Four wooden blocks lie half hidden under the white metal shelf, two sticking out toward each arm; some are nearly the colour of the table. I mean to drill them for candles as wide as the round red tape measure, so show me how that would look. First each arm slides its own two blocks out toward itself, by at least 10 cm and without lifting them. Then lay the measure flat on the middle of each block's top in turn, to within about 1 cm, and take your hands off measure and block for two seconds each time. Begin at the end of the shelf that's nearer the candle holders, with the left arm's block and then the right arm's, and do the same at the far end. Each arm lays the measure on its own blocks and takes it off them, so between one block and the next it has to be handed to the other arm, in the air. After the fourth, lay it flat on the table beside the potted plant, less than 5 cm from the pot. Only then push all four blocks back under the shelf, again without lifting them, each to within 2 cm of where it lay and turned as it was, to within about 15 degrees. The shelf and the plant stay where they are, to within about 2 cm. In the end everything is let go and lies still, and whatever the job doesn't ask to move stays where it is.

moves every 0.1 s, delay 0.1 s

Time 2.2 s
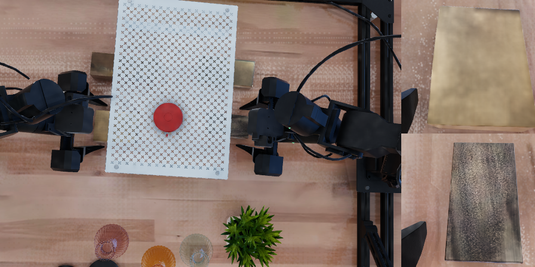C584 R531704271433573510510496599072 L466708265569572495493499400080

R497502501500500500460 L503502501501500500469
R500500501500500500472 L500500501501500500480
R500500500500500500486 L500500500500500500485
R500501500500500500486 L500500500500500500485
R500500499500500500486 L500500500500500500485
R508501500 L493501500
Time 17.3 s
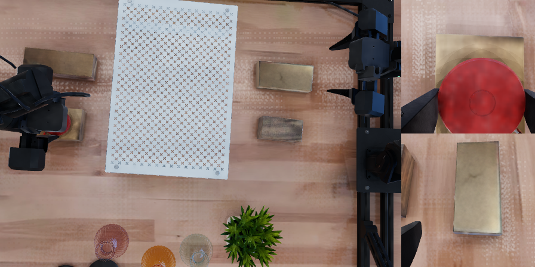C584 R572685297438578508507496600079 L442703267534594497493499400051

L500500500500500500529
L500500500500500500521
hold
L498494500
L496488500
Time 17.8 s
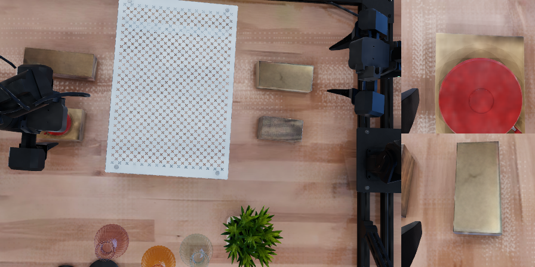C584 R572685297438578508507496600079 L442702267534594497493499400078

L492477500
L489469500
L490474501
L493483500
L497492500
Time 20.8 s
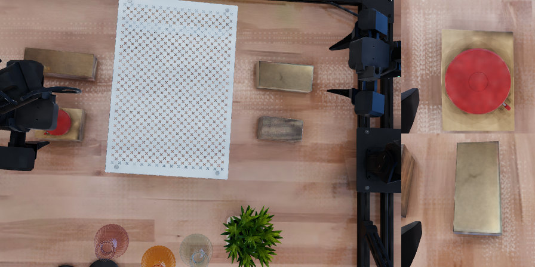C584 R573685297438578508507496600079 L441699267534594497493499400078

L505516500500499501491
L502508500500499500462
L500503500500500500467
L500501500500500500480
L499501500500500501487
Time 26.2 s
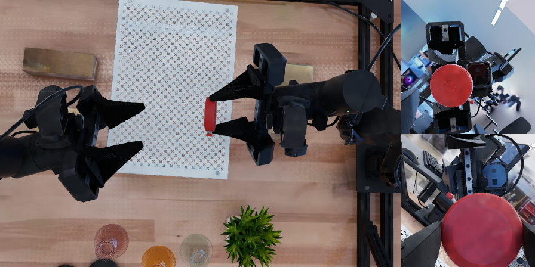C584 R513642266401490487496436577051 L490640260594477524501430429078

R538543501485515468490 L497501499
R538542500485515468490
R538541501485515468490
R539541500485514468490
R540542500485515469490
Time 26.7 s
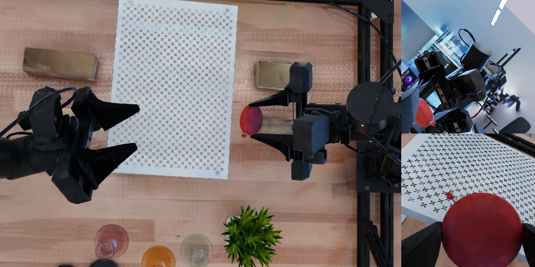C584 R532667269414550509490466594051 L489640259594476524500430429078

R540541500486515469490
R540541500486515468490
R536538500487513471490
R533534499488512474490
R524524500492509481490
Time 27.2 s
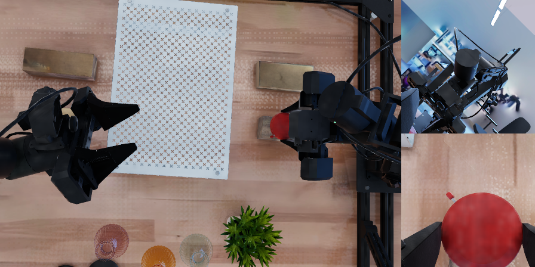C584 R550688269448585509503490600051 L489640259594476524500430429078

R516516500494506487490
R507507500497503494490
R502502500
hold
hold
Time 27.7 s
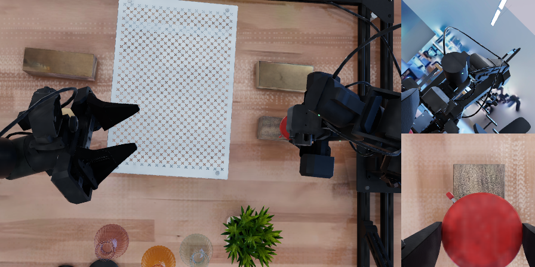C584 R556694270462592507509497600051 L489640259594476524500430429078

hold
R498505499
R496509500
R494514500
R493516500500499500490
R495514500
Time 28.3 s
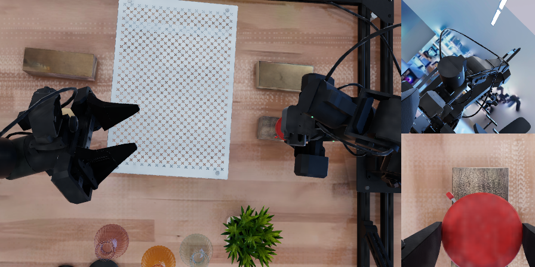C584 R554698269462592506509497600051 L489640259594476524500430429078

R498510500
R500505499
R500502499
hold
hold
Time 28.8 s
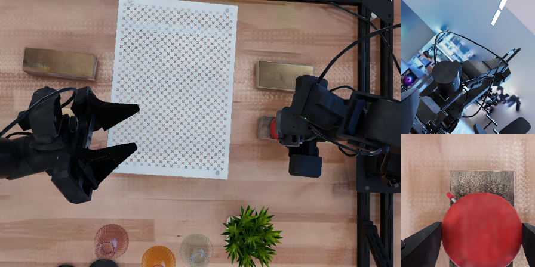C584 R553701270462592506509497600051 L489640259594476524500430429078

hold
R500500500500500500529
R501500500500500500529
R501500500500500500522
hold
R502494500
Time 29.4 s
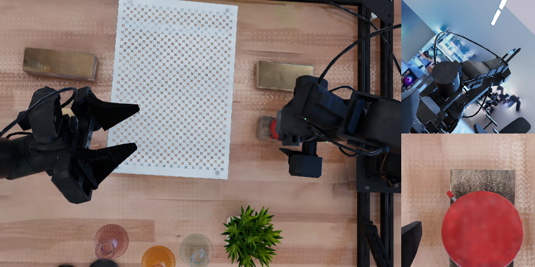C584 R553701269462592506509497600079 L489640259594476524500430429078

R504489500
R508478499
R511470499
R509474499
R507483499
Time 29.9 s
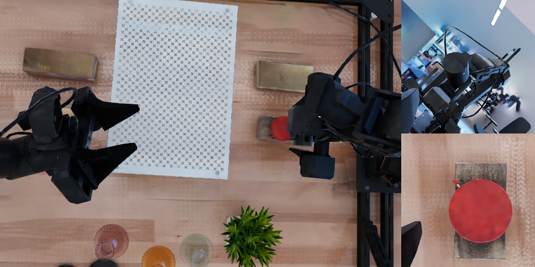C584 R557691269462592507509497600079 L489640259594476524500430429078

R503492500
R501496500
hold
hold
hold
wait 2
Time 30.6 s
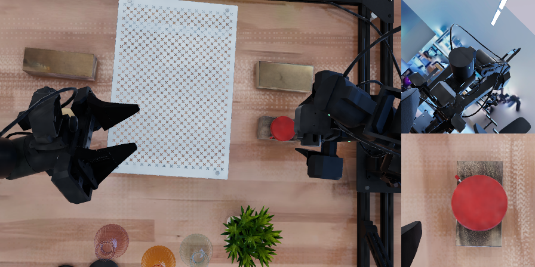C584 R558689269462592507509497600079 L489640259594476524500430429078

hold
hold
hold
hold
hold
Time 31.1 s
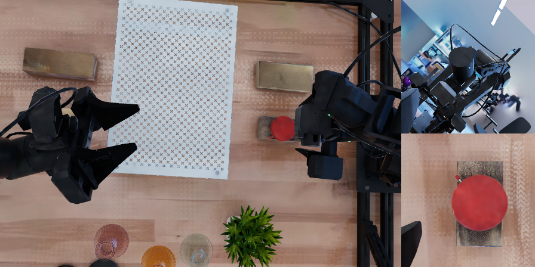C584 R558689269462592506509497600079 L489640259594476524500430429078

hold
hold
hold
hold
hold
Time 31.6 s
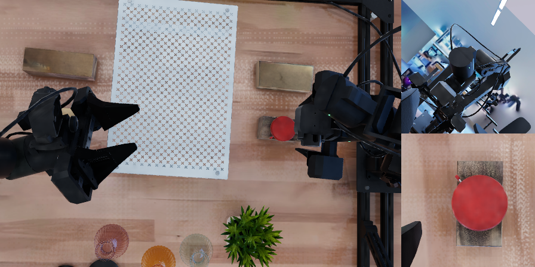C584 R558689269462592506509497600079 L489640259594476524500430429078

hold
hold
hold
hold
hold
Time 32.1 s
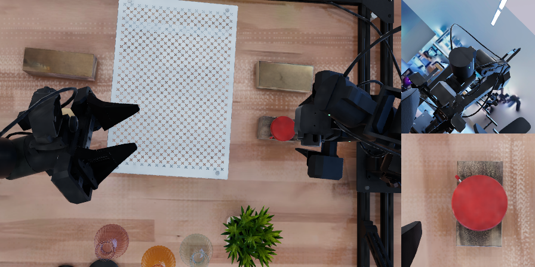C584 R558689269462592506509497600079 L489640259594476524500430429078

hold
R496509500
R493517501
R490526501
R489529501
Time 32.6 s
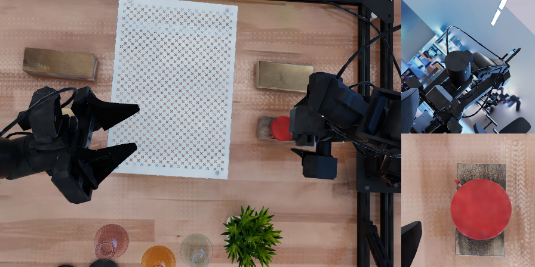C584 R556693269462592506508497600079 L489640259594476524500430429078

R492524500500500501491
R494516501500500501491
R498507501500500500462
R499502500500500499467
R500501500500500499479
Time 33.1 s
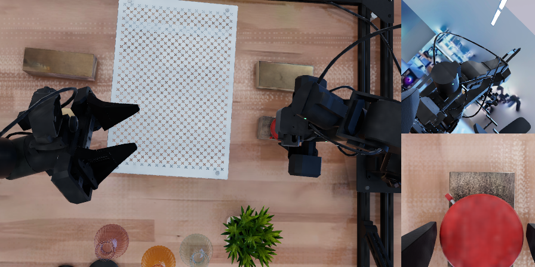C584 R553701270461592506508497600055 L489640259594476524500430429078

R500500500500500500487
R501500500500500500487
R500500500500500500487
R500493500
R499485500501500501490
R488468500505496510490
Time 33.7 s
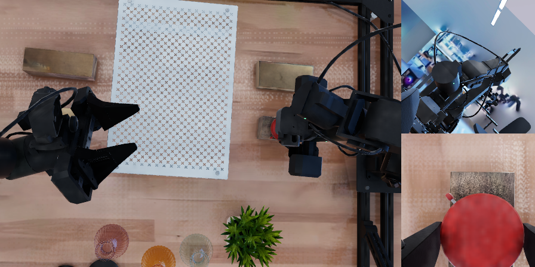C584 R553700269461592506508497600051 L489640259594476524500430429078

R478455500508492517490
R467450500511488526490
R461452499514485531490
R458455498515484533490
R458455498515485532490
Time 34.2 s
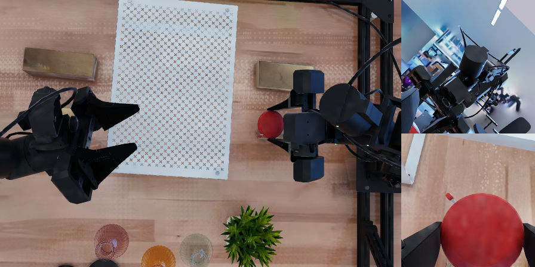C584 R536674269425565511494476597051 L489640259594476524500430429078

R460456499515485532490
R460456498515485533490
R461457498515484533490
R461456497515484533490
R461456498515485533490
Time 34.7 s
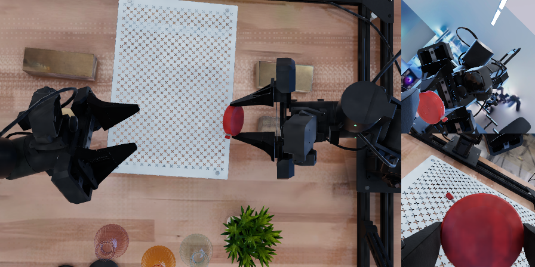C584 R518652267402518500490449586051 L489640259594476524500430429078

R462456497515485533490
R461459496514487529490
R460463495512488525490
R469476495507493515490
R479487495503497507490
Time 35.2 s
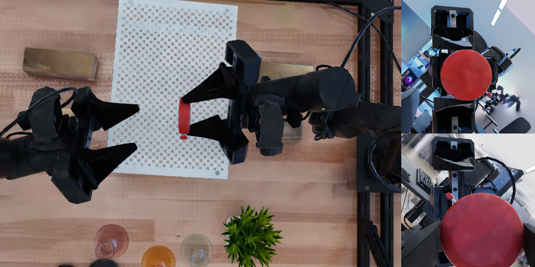C584 R500632264407473476502428570051 L489640259594476524500430429078

R490495496
R496499500
hold
hold
hold
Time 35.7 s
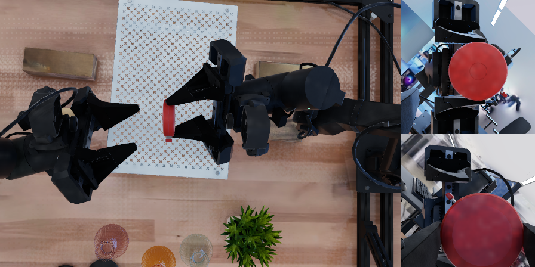C584 R496630263408471474503428569051 L489640259594476524500430429078

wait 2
L508497502
L515495505500499500500
L522493507
L525492507
L521494506500500500491
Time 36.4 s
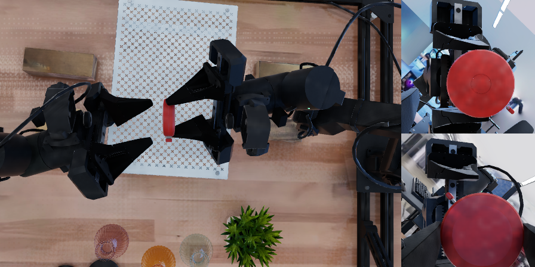C584 R496630263408470474503428569051 L495638261594476525502430429078

L514496504500500500491
L506499502500500500462
L502499500500500500467
L500500500500500500480
L500501500500500500487
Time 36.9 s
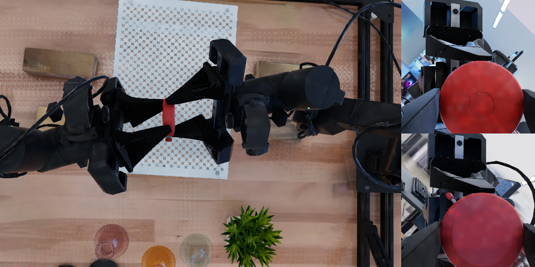C584 R496630263408471474503428569051 L500636263594476525501430429051

L501500499500500500487
L501501500500500500487
R501500500500500500529
R501500500500500500529
R501500499500500500522
hold
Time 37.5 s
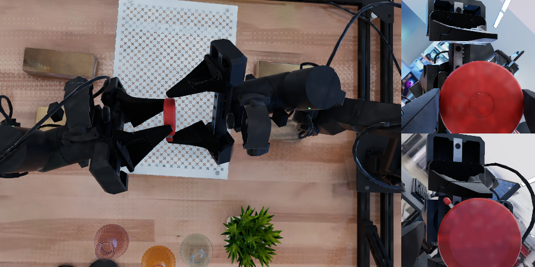C584 R496630263408470473504427569077 L501637263594477526502430429051

R505502502 L493502498
R510504504 L486504497
R521506506 L473514500503504507490
R528508508 L463524504506506514490
R524507507 L460535513510510523490
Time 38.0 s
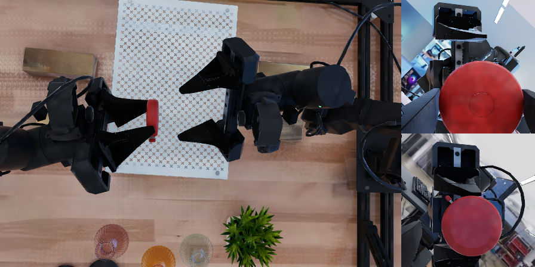C584 R504632265408470474504428569079 L490642263597484520505433426051

R517505505 L462541520513513529490
R508502502 L464544524515515532490
R503501500 L465543524515515532490
L465541525514515532490
L465541525514515532490
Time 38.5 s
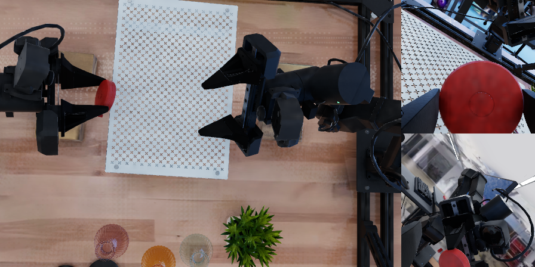C584 R508633266408470473504428569079 L473661274596529500514454412051

L465542525514515532490
L465542526514515532490
L464542527514515532490
L464542527514514532490
L468537525513513528490
